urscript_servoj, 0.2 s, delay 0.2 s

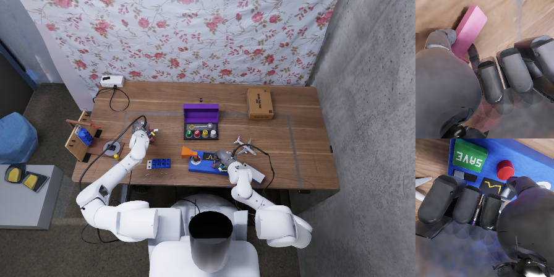R joints -60 -40 -42 -143 -59 -57 45, 390 -42 82, -8 30 -95, -95 27 17, 0, tips -48 -160 222, -51 -164 224, -21 -142 134, -1 -145 130, 17 -145 120. L joints 36 56 44 -103 55 33 -35, 573 362 31, -9 42 -90, 95 31 5, 23, tips -74 151 214, -76 186 216, -35 150 115, -16 152 116, 7 158 113. Camera -142 16 1306, 49 -2 -87, 0 -100 2
servoj([-1.0453, -0.6905, -0.7402, -2.4914, -1.0331, -0.9970, 0.7938]) # right
rq_move(255) # right
set_thumb([-0.048, -0.160, 0.222]) # right
set_index([-0.051, -0.164, 0.224]) # right
set_middle([-0.021, -0.142, 0.134]) # right
set_ring([-0.001, -0.145, 0.130]) # right
set_little([0.017, -0.145, 0.120]) # right
servoj([0.6294, 0.9761, 0.7687, -1.7933, 0.9563, 0.5777, -0.6160]) # left
rq_move(192) # left
set_thumb([-0.074, 0.151, 0.214]) # left
set_index([-0.076, 0.186, 0.216]) # left
set_middle([-0.035, 0.150, 0.115]) # left
set_ring([-0.016, 0.152, 0.116]) # left
set_little([0.007, 0.158, 0.113]) # left

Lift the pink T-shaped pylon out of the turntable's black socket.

set_index([-0.050, -0.164, 0.224]) # right
set_little([0.017, -0.146, 0.120]) # right
servoj([0.6259, 0.9648, 0.7765, -1.7776, 0.9614, 0.5735, -0.6117]) # left
rq_move(255) # left
